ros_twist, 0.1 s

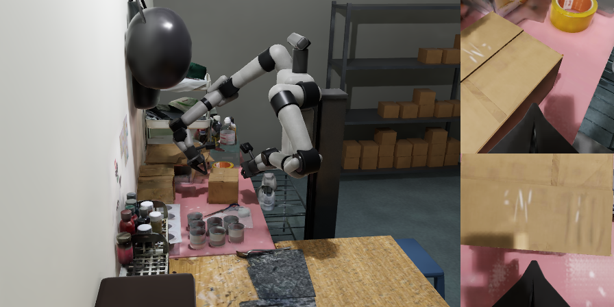R 358 -97 119, -53 5 -85, 7 100 1, 0. L 195 -77 115, 42 -70 -58, -86 -51 0, 0. Camera 453 1796 897, -10 -93 -34, -99 11 0

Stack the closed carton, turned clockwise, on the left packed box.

right_twist: {linear: {x: 0.008, y: -0.004, z: -0.045}, angular: {x: 0.01, y: -0.04, z: -0.09}}
right_gripper: {position: 0.041}
left_twist: {linear: {x: -0.001, y: 0.017, z: -0.071}, angular: {x: 0.00, y: 0.01, z: -0.17}}
left_gripper: {position: 0.000}
